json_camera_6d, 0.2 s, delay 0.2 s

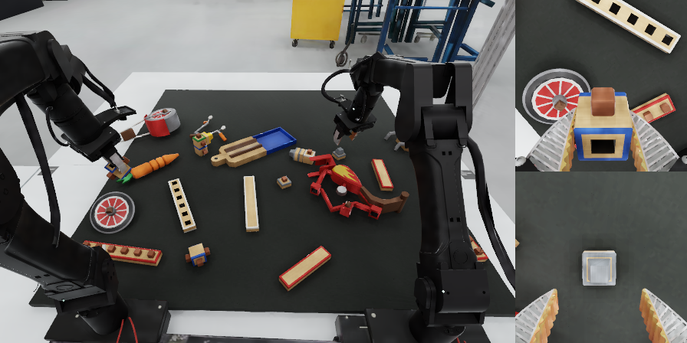R 271 -104 852, -9 57 81, 90 -30 31, 53. L -298 -18 581, 16 59 79, 80 39 -45, 31. Camera 566, -1 -75 -66
{"right": {"position": [0.271, -0.104, 0.852], "rotation": [-0.428, -0.761, 0.487, 0.899, -0.304, 0.315], "gripper": 0.053}, "left": {"position": [-0.298, -0.018, 0.581], "rotation": [0.575, -0.706, 0.413, 0.803, 0.390, -0.452], "gripper": 0.031}}

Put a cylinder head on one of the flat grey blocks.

{"right": {"position": [0.269, -0.087, 0.872], "rotation": [-0.430, -0.757, 0.493, 0.898, -0.302, 0.320], "gripper": 0.053}, "left": {"position": [-0.298, -0.018, 0.580], "rotation": [0.575, -0.707, 0.412, 0.802, 0.390, -0.452], "gripper": 0.000}}
